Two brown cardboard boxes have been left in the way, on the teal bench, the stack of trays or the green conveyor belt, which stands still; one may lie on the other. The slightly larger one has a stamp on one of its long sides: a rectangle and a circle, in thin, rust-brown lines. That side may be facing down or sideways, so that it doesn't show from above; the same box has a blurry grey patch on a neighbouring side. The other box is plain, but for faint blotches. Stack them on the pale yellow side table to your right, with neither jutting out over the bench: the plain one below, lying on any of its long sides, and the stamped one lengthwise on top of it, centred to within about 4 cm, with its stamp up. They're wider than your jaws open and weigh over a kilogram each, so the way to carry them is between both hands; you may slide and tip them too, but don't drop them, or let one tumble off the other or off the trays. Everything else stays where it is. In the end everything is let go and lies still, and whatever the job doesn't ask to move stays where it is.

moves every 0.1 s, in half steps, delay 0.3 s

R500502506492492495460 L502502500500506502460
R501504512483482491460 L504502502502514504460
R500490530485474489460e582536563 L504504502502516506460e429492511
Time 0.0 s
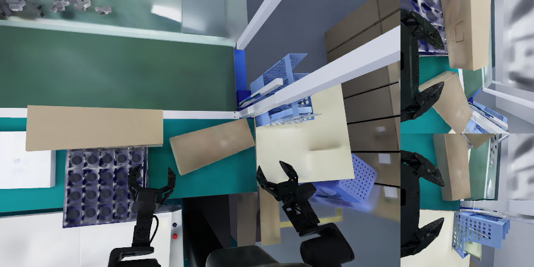C578 R606675246486561578598497520095e629599121 L492675244510559580599500488095e484601114

R500490534485472487460e587540579 L502506502503516508460e419490515
R502490538485470485460 L510508499501522508460
R501490540487470489460 L510508497501522508460
R501488542489468491466 L506504500503522508465
R504492538489468489480 L504506502503522508479
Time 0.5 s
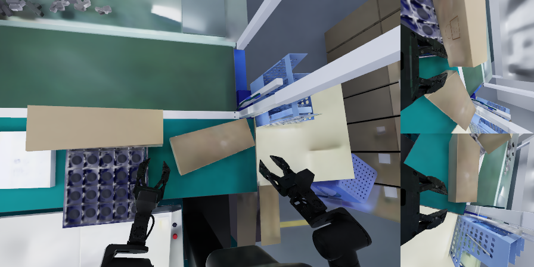C578 R606678248478577560591495541035e642605134 L494676245519559579596504474036e473600116

R504496538489468489494 L502506504503520508493
R502498534489468491500 L504504504504520508500
R504496534494468492500 L504504504504522508500
R506498532494468492500 L504506502503522508500
R506502530494468492500 L504506504503520508500
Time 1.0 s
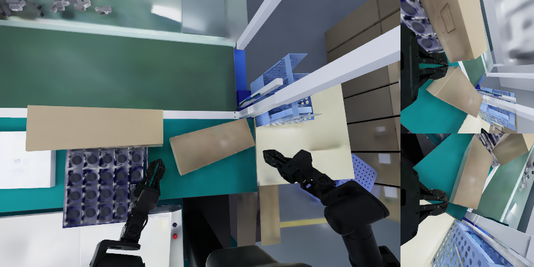C578 R606678254469585541575496566000e658609158 L496677245530558576589511456000e464599120

R506500534496468492500 L504506504503520508500
R506500532497470492500 L504504504503522508500
R506500532501470492500 L506504504503522508500
R506500530504468494500 L504504504505520510500
R508502528504468494500 L504504504504522508500
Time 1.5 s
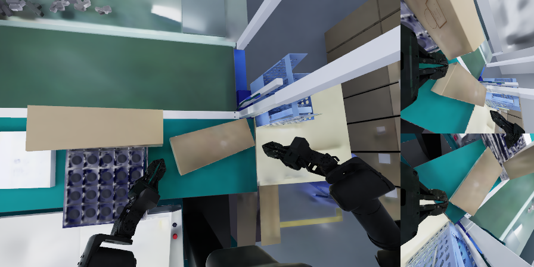C578 R606679260463589526553497585000e669602177 L498679245541559570578517440000e455599125

R508502528505470492500 L508506501503522508500
R506502528505470492500 L504506504503520508500
R504502528508470494500 L508506501502522506500
R506502530512470493500 L506506502503522508500
R506504526511470491500 L506506504503522508500
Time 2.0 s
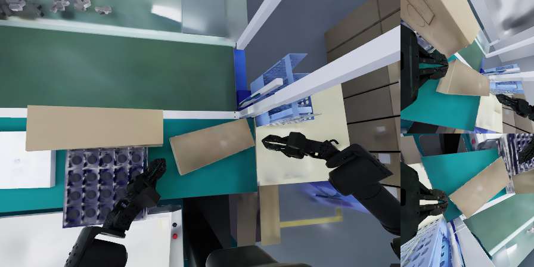C578 R606680267461591517523491597000e673595189 L500680245550560562562525426000e448598132

R504504526511470491500 L506504504504522508500
R502502526513472491500 L506506504504520508500
R504502526515474491500 L506506502503520508500
R503502514510484495500 L504502502500512506500
R505502512508486496500 L502502504502510504500
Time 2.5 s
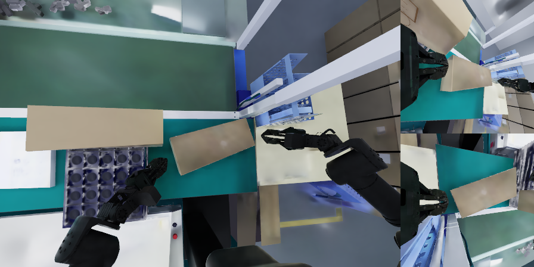C578 R606681273463592517497481598000e673593193 L502681245557562554547530417000e442598138

R503502516512482493500 L506502502502512504500
R503502516511482491500 L502504502502512504500
R501502514511484491500 L504502502502512504500
R501502516514484493500 L502504502500512506500
R501502512512488495500 L502502502500510504500
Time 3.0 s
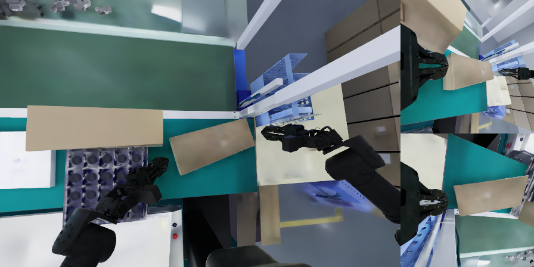C578 R607681277466592521477471593000e673593195 L503682245560564548535533412000e439598143

R502500506504494498500
hold
hold
hold
hold
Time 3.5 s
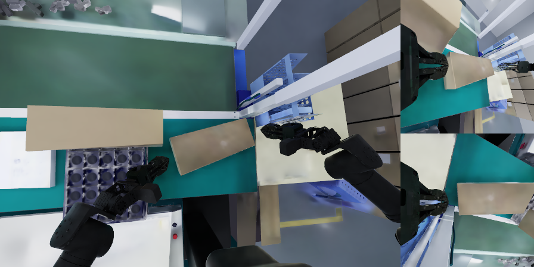C578 R607681279467591524470466589000e673593196 L504683245561565545530534411000e438598146

R492522501 L502522502
R486544501 L504542504
R474556496 L508554507
R468558496 L515556511502498498500
R468544494 L521542511
R470528494 L523528511
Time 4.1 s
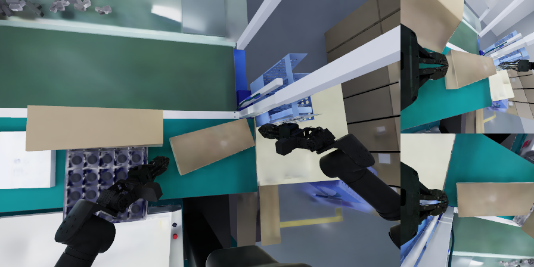C578 R605689279468592524470466589000e671597196 L504690246561566544529534410000e439601147

R457512489 L537502514
R442504478 L551484513
R436498472 L555472511
R436498468 L553468509
R438476468498494506500 L544448505502502494500
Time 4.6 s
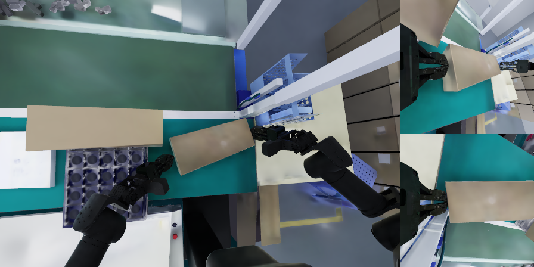C578 R597695277469592525470466589000e666604197 L511696248560566545529534411000e443608149

R442454468497490510500 L538430502503502492500
R452434467499490512500 L548410497507506490500
R466426462499494512500 L558404490505508488500
R488430441499496510500 L575408477505510488500
R505436428499498510500 L590412470505512488500
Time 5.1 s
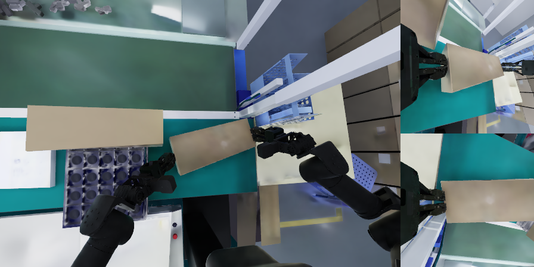C578 R597687275473593526472466590000e668600194 L512688248556570545529534411000e443607148

R513454425497498508500 L598428470503514488500
R514468429495496508500 L599440474503514488500
R514472433495498508500 L597444478505514488500
R491478448497494508500 L575448487505510488500
R495484450497494508500 L580454491505510488500
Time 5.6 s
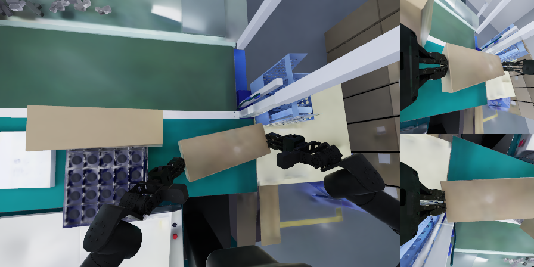C578 R610676265474592529479466591000e678582190 L524679242558570541524533409000e443605146

R507484447497498510500 L590458492505512488500
R520482443497498508500 L605454487503514486500
R495486452497494508500 L580456491503510488500
R497488458497494508500 L586456495505510488500
R506488462497498512500 L594462496505512490500
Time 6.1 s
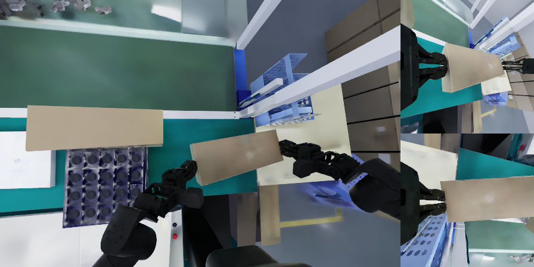C578 R624674259476592530483465592000e682559192 L536676240561570537519533407000e447611149

R524486464497500510500 L614456493503514486500
R492486474499496510500 L584460493503510486500
R493488482499496510500 L584462495503508486500
R503488486499498514500 L598468498501510490500
R521488487499500512500 L616464497501512488500
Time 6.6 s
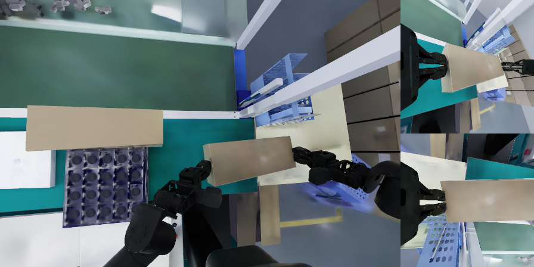C578 R637674253479593530486467593000e680541196 L548674241563569535515534407000e453618154

R493488488501498512500 L588462494503510488500
R489490491501498514500 L586464493503510488500
R499492490499498516500 L598468494501510490500
R515492491499500512500 L614464493501512488500
R490492493501498514500 L588464492501510488500
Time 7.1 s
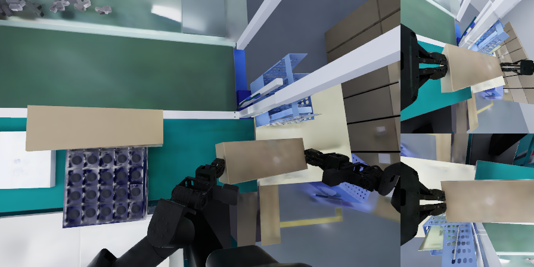C578 R650673252479593531488467594000e678535197 L561674243564569534512534407000e463625159

R486496493501498514500 L586470491501510486500
R497502492501498516500 L600478492503512486500
R511508491501500514500 L614478489503514484500
R483506491499500514500 L585472487501512486500
R477514491499498516500 L581478485501512484500
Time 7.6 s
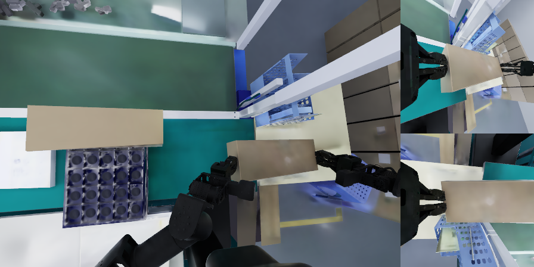C578 R666674251481593531491467594000e678535196 L576674244566568531509534406000e473631165

R487524491501498516500 L595490486503512482500
R501534486501498514500 L609494481503514478500
R475520490499498516500 L583480481501512482500
R469528492499498516500 L577484483501512482500e518504529
R478540495501498516500 L591496486503512480500e520504537
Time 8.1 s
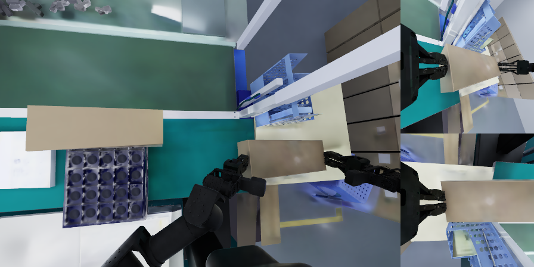C578 R680679250483593532493466594000e680540195 L591680245571564528507534406000e481633170

R468534494501498518500 L579490481503512482500
R450534497501498518500 L565488482501510484500
R444540504503496516500 L561494484501508484500
R438540502503496518500 L555492482501508486500
R434534502501496518500 L553484483501506486500e508500524
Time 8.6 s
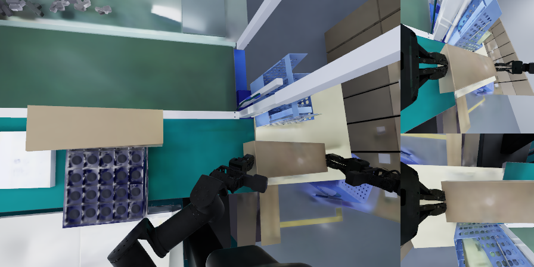C578 R688687248483594531495468594000e682551192 L599687245575561526505534406000e484634175

R450524505501496516500 L535488488501506486500e492498525
R462516508503496518500 L511498489503508488500
R487504511503496516500 L486500497503506490500
R515492513503498512500 L464502504501504492500
R523492513502500506500 L465506510
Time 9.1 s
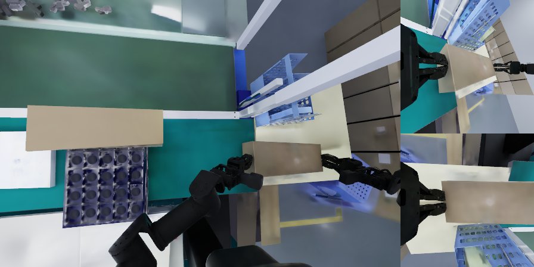C578 R690695247481593531494468594000e683561189 L600695245578558525504534406000e482634178

R525468510 L468482508
R518444503 L480444499
R524418492 L484414495
R523406485 L482402493
R517442487 L490434497
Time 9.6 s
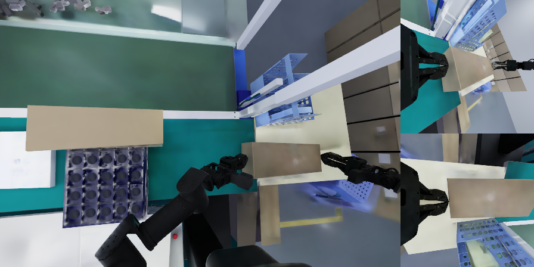C578 R693686250474591533496465594000e683561190 L593688245580555523503534406000e475632178

R509484489 L498478498
R495504490
R498502496
hold
hold
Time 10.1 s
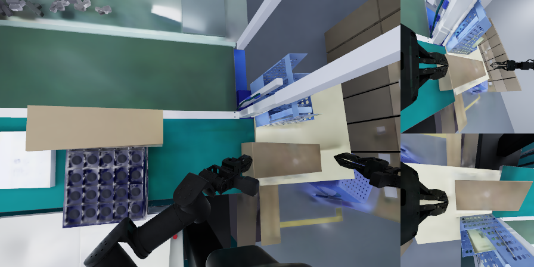C578 R696676249475591532495466594000e682549194 L591677244581554523504535406000e470631175

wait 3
R470496502502498504500 L470492502502498504500
R442492504504496506500 L442484504504496506500
R452492499502496506500 L452486501504496504500
R452490499502496506500 L452486499504498504500
R442490504504496506500 L440482500506496506500
R432488504504494508500 L430482502506496506500
R458492503502496504500 L460490499
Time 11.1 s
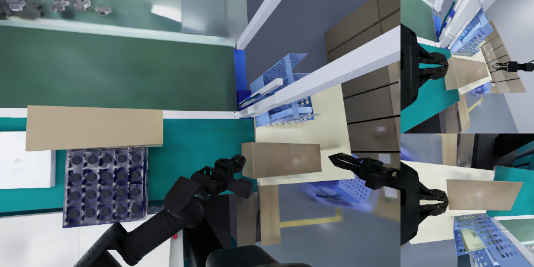C578 R686675249470589534495463593000e681545195 L580675245578557527505538408000e464628172

R458492503502496504500 L458488501504498504500
R442488504504496506500 L444482500506496506500
R430486504506496508500 L430482500506494506500
R458492503504496506500 L458490499
R458492503502496506500 L458488499502498504500
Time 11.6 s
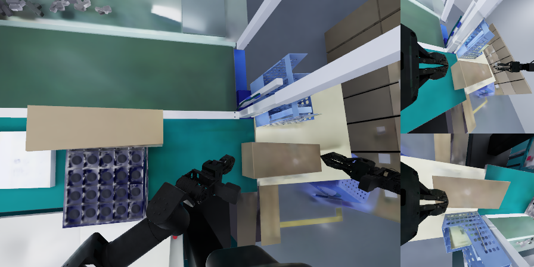C578 R671672250464587535494460591000e680541196 L565671245574559533506543410000e453621169

R444490506504496506500 L444482500504498506500
R428486507506494508500 L430482502506496508500
R456490505504496506500 L458488499
R456490507504496506500 L458488497504498504500
R442488508504496506500 L444482500506496504500
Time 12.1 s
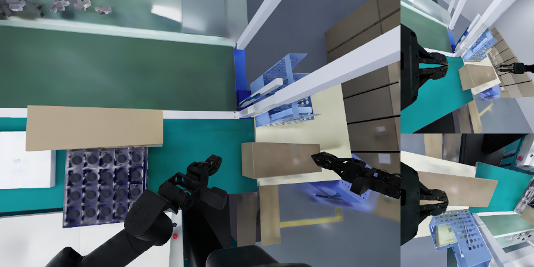C578 R657670250458583537493456590000e679538196 L550667246570561538507547412000e442612165

R426484507504494508500 L430484500506496506500
R454488507504496506500 L458490497
R456490507504496506500 L458492497502498504500e477458489
R442490508506496506500 L444484498504496504500e465438492
R426486507506494508500 L430484498504496508500
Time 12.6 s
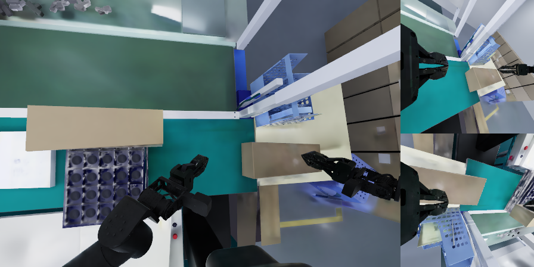C578 R644668250453580538493454588000e679537197 L537664247566561543507552415000e432598163

R452490505504496506500 L458492497502500506500
R454490507504496506500 L458492495502500506500
R440488508504496508500 L442486498504496504500
R426484507507494510500 L432486494506498508500
R454490505504496506500 L457498489
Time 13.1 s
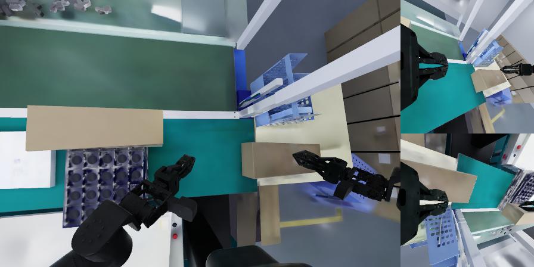C578 R632666251448576539492450586000e679538197 L524659247562562548508556417000e425584162

R452490505504498506500 L449498493500494504500
R440490508504496506500 L438486500504494504500
R424484505505494510500 L424486503504492506500
R454490505504496506500 L450492503502494506500
R454492503504496506500 L450490503504494506500
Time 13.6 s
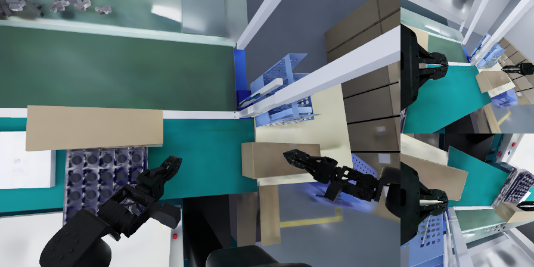C578 R617664252443572539492447584000e680541196 L510655247559562552507560420000e425575153

R440490504504496508500 L440484502506496506500
R424486503505496510500 L424486503506494506500
R452492503504498506500 L450492503504496504500
R452490503504496508500 L450492501504496504500
R440490504504496508500 L440484502504496506500
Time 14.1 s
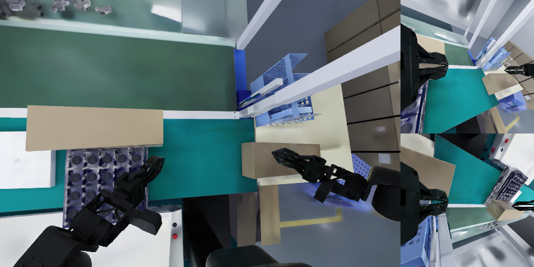C578 R601661253437566540492443582000e682549194 L494652248553562557507564424000e431573139

R426486505505496510500 L422484503504492508500
R452488503504496506500 L452488503504496504500
R454488505504498506500 L452492501504496504500
R440490504504496508500 L438488502506496504500
R424484503505496512500 L422486503506492506500
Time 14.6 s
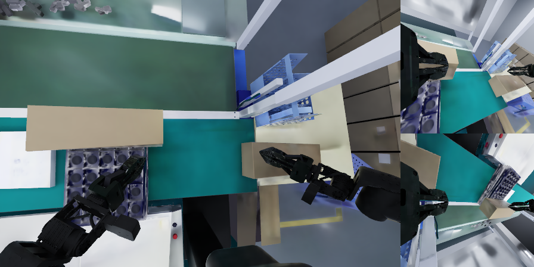C578 R589659254432562540492440580000e683559191 L482649248549562561506567426000e434571132

R454488505504498508500 L450492503504494504500
R452486507504498508500 L452492503504496504500
R440486508504496506500 L438490502504496506500
R425480511507496510500 L422488505506494508500
R450482509506498508500 L452492503504496504500
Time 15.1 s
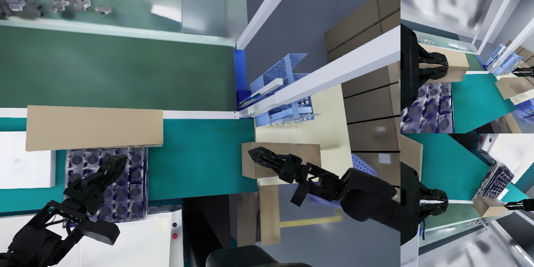C578 R575657254428557539492437578000e681574187 L467646248545561566505571430000e436570129

R452484507504498508500 L452492503504496504500
R440486508504496508500 L438488504506496504500
R426482509505496512500 L422488507508492505500
R454488509504500508500 L450492505504494504500
R454490509504500506500 L452492503504496504500
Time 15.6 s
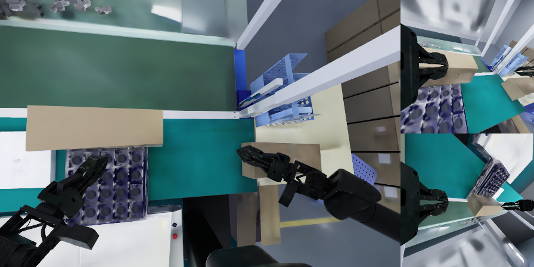C578 R562654254423552538493434575000e677588183 L454644249540560569504574433000e437570129

R440488508504496506500 L438488504506496506500
R428482509505496510500 L424488507506494508500
R457488511504498508500 L454490505506498504500
R454490507504498506500 L454490505506498504500
R440490508506496506500 L438490506506496506500
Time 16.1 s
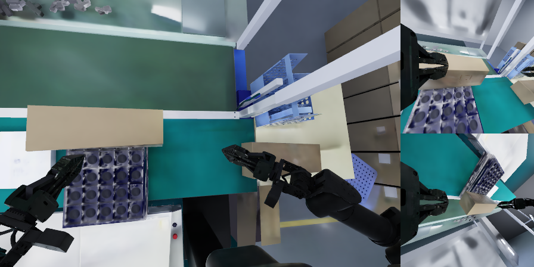C578 R546651256419545537495431572000e668603183 L437641250534558574503578437000e436571130

R426484505505494510500 L424488507506494508500
R454488507502498506500 L452490505504496504500
R454488507504498506500 L452490505504496504500
R440488506506496508500 L440488506506496506500
R426484505505494510500 L426486505508496505500
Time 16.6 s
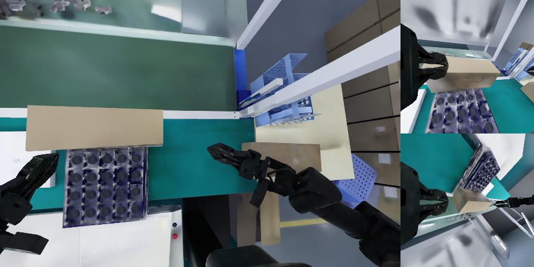C578 R534650256416540536497429570000e660612185 L424640250530556577502580441000e434572133

R454488505502496506500 L454490503506498504500
R454488507504498506500 L450496505504496504500
R444490506506496506500 L442498508506496504500
R438486504504496508500 L438500506504494506500
R452488507504498506500 L454500503504496504500
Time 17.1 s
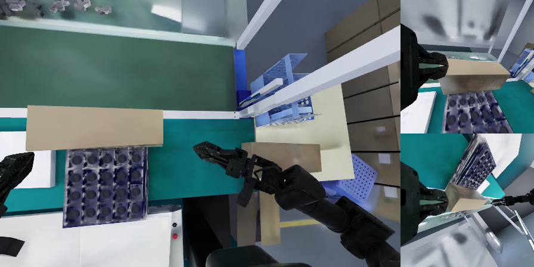C578 R522648257413535535498426568000e651620188 L411637251526553581500583445000e432573137

R462490504504498504500 L464500504
R468492504502496504500 L468506504502498502500
R472492504 L474506504
R478494503502500502500 L482504501502498502500
R482496503 L484502503
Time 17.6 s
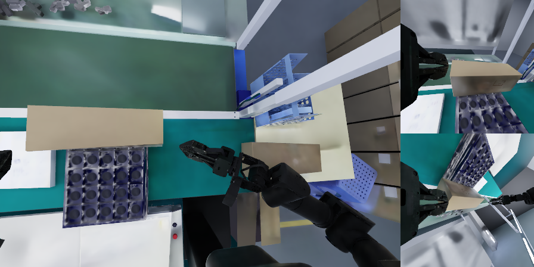C578 R510646258410529533500425566000e643624190 L399638253521551583498585448000e429573142

R484498503502498502500 L486502503
R484496505 L486502503502500502500
R484496503 L486502501
R486496503502500502500 L488502501
R492498503 L494502500
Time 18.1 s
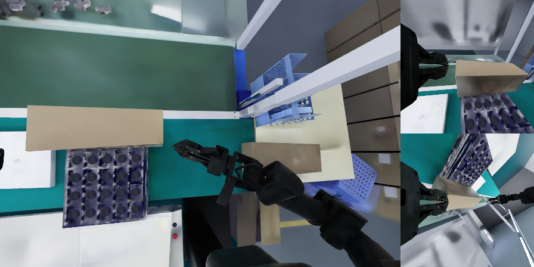C578 R506645258410528533500424565000e639626192 L394638253520550584497586449000e428574145

R496500502
hold
hold
hold
hold
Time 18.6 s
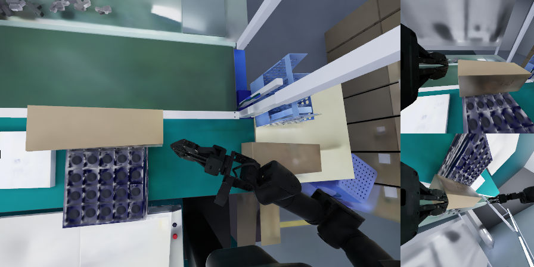C578 R504644258410527533501423564000e637626193 L393639253520550584497586449000e427574147

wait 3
R498526506 L502528506500498500500
R499554514500498500500 L507558512
R501548512 L508548507
R501548514 L506546508500498498500
R495556514 L503560512
R499568516498498496500 L509572509
R495564516 L511570511
R491564519 L513570513498498498500
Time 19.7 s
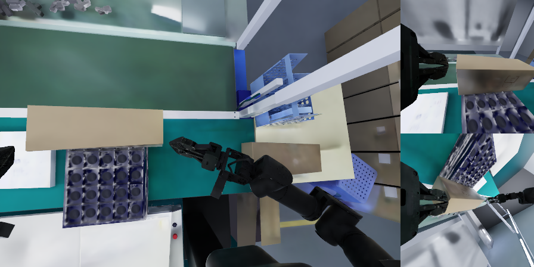C578 R504657261409526532500423564000e635627195 L394652255518549585499587450000e426578151

R493558514 L513560511
R483544511 L519544511
R472534508 L527536510
R453504491 L543522507
R442480478 L554512503
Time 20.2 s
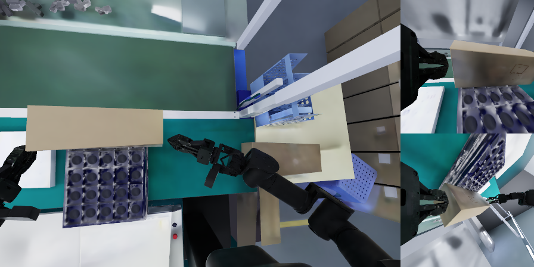C578 R502672265409528531499424564000e629628199 L397668258518550585500586449000e426582157

R457476479 L536504500
R450466465500494506500 L550502497
R437454454500492506500 L568504498500506496500
R441444460494492506500 L566492504496508494500
R446432463491490509500e489500511 L567480508491512491500
